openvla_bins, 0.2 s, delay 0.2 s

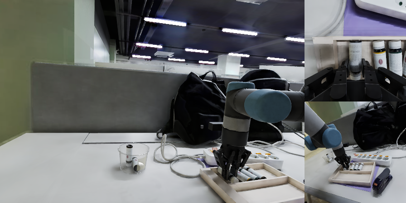R 259 241 510, -6 99 11, 97 3 25, 22. Camera 312, 6 -99 -10

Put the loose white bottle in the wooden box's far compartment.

128 128 128 128 128 128 1
